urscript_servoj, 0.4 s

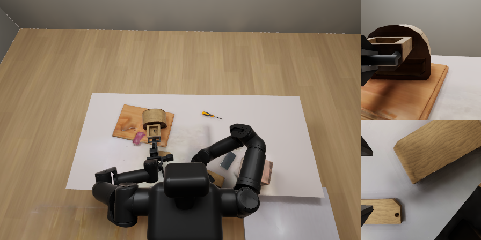R joints 97 -157 -44 -114 49 -14 50, 199 -86 82, 0 0 -100, -61 79 0, 68. L joints 159 133 100 -116 -5 71 43, 387 212 129, 94 10 -32, -32 -4 -95, 14. Camera 6 3 1375, 40 2 -92, 1 -100 -2
servoj([1.6984, -2.7343, -0.7732, -1.9955, 0.8597, -0.2528, 0.8747]) # right
rq_move(92) # right
servoj([2.7815, 2.3133, 1.7378, -2.0200, -0.0886, 1.2383, 0.7569]) # left
rq_move(222) # left

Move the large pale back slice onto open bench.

servoj([1.8019, -2.9695, -0.8337, -1.7882, 0.7728, -0.2505, 0.8945]) # right
servoj([2.7505, 2.3106, 1.7104, -2.0204, -0.0348, 1.2392, 0.7960]) # left
rq_move(255) # left
